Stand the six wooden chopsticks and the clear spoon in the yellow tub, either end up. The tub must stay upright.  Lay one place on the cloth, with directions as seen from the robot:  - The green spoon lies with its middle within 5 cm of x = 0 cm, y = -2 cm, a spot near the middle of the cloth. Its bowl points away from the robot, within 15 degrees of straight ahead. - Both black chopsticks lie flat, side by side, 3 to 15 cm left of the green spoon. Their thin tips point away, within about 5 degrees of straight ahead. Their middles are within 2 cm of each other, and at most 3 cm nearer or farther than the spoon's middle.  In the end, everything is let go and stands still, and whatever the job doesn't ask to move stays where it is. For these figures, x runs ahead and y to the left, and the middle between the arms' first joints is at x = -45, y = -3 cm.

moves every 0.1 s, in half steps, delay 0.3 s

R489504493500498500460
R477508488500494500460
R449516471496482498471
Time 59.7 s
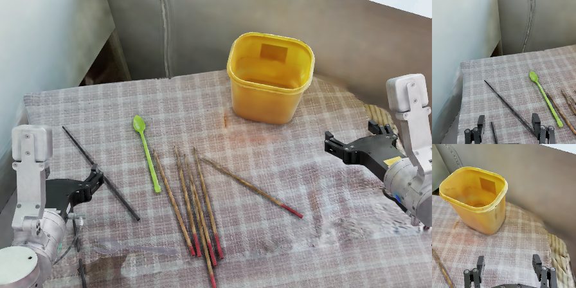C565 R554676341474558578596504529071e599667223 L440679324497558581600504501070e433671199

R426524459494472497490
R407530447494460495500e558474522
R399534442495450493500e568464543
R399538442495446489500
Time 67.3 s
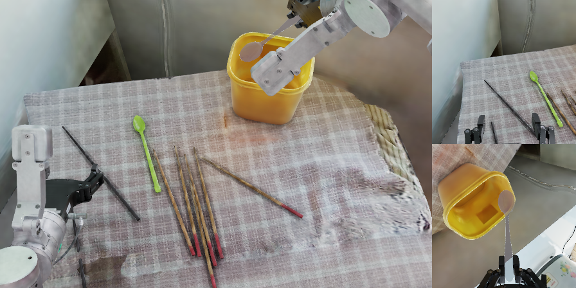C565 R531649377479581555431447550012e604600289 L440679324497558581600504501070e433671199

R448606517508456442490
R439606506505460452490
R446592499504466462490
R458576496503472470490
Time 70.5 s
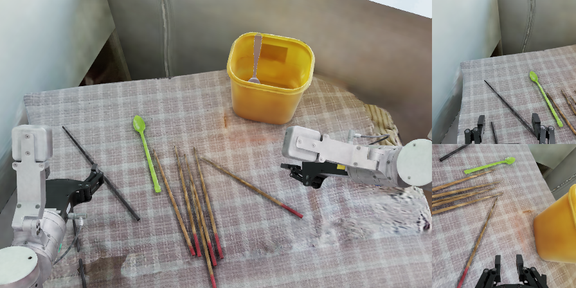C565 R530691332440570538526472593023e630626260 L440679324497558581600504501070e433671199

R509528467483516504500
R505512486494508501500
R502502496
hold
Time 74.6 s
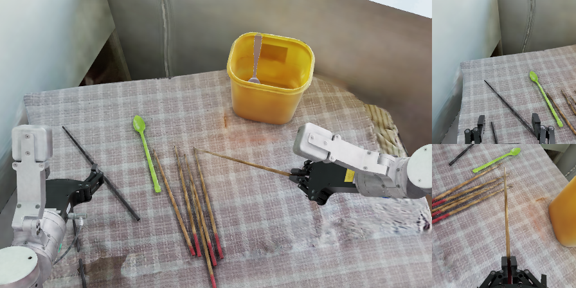C565 R534686330440574531524479595005e632624258 L440679324497558581600504501070e433671199

R550392583533480475496
R554398586531480473496
R555404592531482469496e483474532
R555410594531482467496e478476536
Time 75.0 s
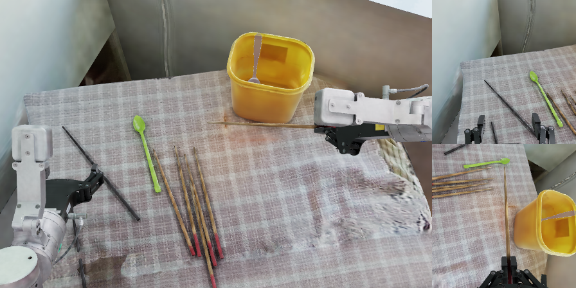C565 R542665343447577535500458591005e632615263 L440679324497558581600504501070e433671199

R546422589528478464496
R546432587526478460496
R524454565519484470496
R508470541510488479496
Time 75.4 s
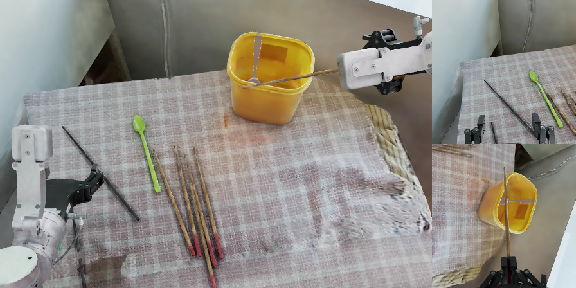C565 R554651358459581543477445581005e629610268 L440679324497558581600504501070e433671199

R498488518505492490496
R495490508e498486504
R498496502e502488498
R504494502
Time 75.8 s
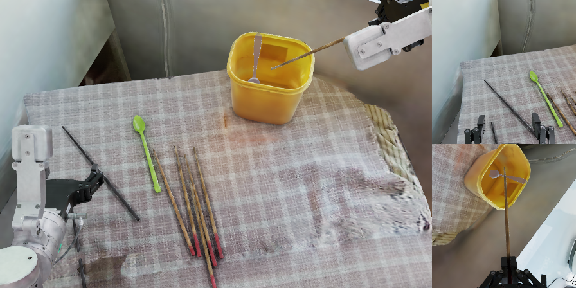C565 R559644370471583548457444571005e624605275 L440679324497558581600504501070e433671199

R502494502
R500496500
R500496500
R500496502
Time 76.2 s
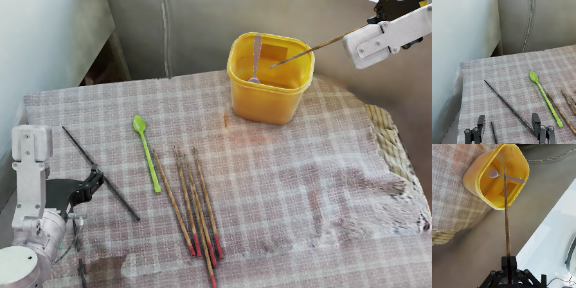C565 R559644370471583548456444570005e623604276 L440679324497558581600504501070e433671199

R500496502
R500496502
R500496502
R500496502
R500496500
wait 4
R499498510501496490496
R500498522504492482496
R477518534503478464496
R462536543503466450496
R432554536501460448496e403470563
R421564527499460448496e394470558
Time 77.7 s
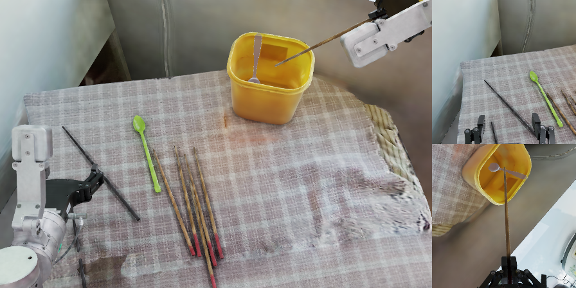C565 R559645374480585549444449565005e617602280 L440679324497558581600504501070e433671199

R422564517499462452496
R423560511498466460496
R439554506499474468496
R447546503498478476496
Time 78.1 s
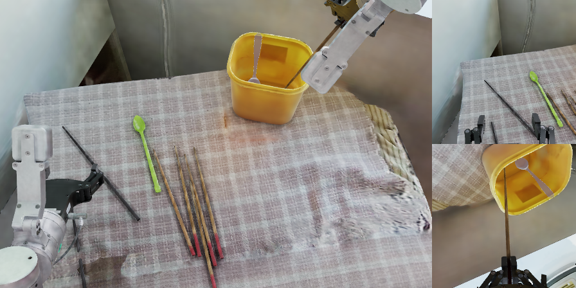C565 R546657380499589546414476545005e600599290 L440679324497558581600504501070e433671199

R466532499498486484496e453490510
R478522498499492490496e469484505
R494504503503496494496
R498498504
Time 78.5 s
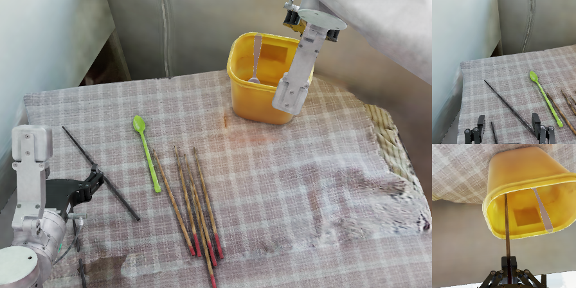C565 R536667381508589544405493530005e587599295 L440679324497558581600504501070e433671199

hold
hold
hold
hold
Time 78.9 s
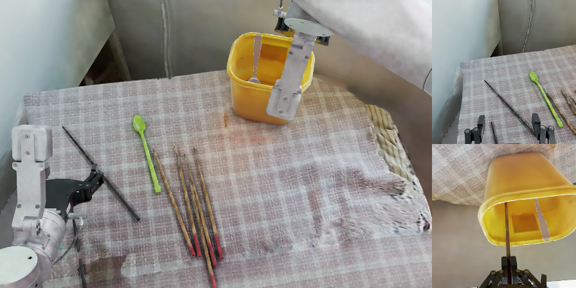C565 R535667381509589546404495529005e584597295 L440679324497558581600504501070e433671199

R498502500500500500516 L500500500500500500460
R500502500500500500516 L500500500500500500460
R500500496499506508512 L500500500500500500467
R499498494500514518500 L500500500500500500485
R499498486500530538500 L500500500500500500495e478490498
R502500480501542554500e578506481 Le472488499
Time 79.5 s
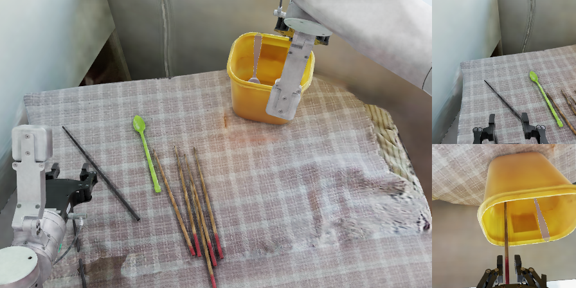C565 R535667381508589546405493530019e586598295 L440679324497558581600504501030e433671199

R511500473499552568500e599520469
R517498469499560574500
R520498464496564578500
R522502458495564576500 Le480490500
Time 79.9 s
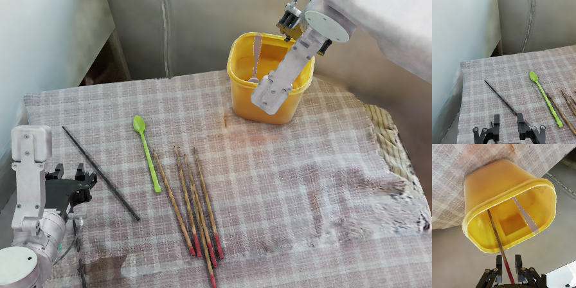C565 R533666378491588546422465551019e595600292 L440679324497558581600503502026e430669199

R531508449491566575500 Le474486499
R536516437489568573500
R547526428487564567500
R548534418486556561500
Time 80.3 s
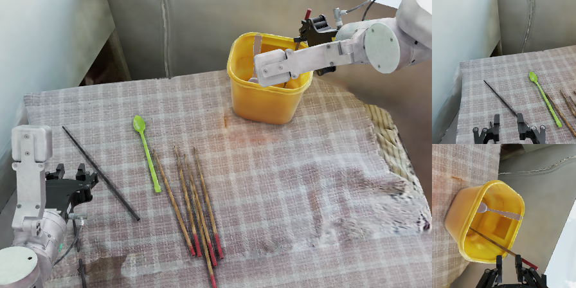C565 R535663372466575556484436575019e615610281 L440679324497558581600503502026e428669199

R556542415482554557500 Le478488500
R559544409483554555500 Le472484501
R561550405481556552500e539538385
R560558399477554552500e535522389
